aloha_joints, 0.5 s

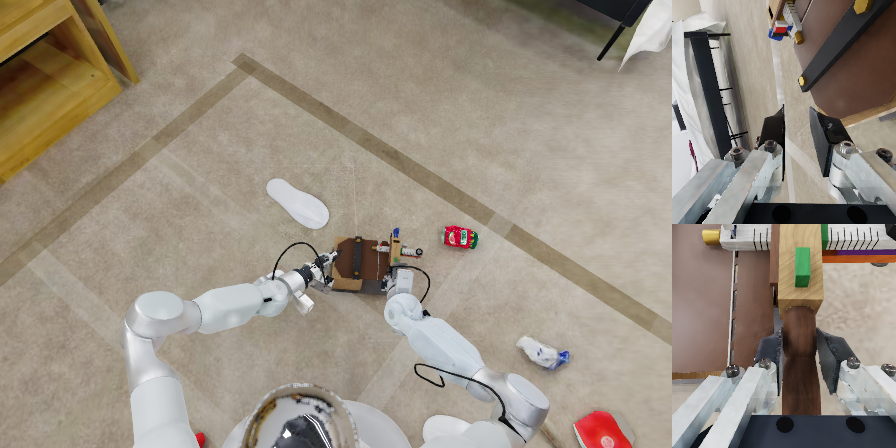R joints -31 48 -31 83 82 -16 42, 560 -249 123, 62 -6 -78, -11 -99 -1, 24. L joints -7 -67 90 -71 8 10 -19, 603 -68 203, 62 -65 -43, -26 35 -90, 19. Camera 80 -30 1531, 43 -2 -90, -1 -100 2
[-0.130, -1.163, 1.577, -1.237, 0.141, 0.167, -0.331, 0.20, -0.545, 0.846, -0.546, 1.452, 1.431, -0.276, 0.733, 0.25]

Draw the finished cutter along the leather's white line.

[-0.130, -1.163, 1.577, -1.237, 0.141, 0.167, -0.331, 0.19, -0.584, 0.817, -0.549, 1.516, 1.430, -0.250, 0.760, 0.00]
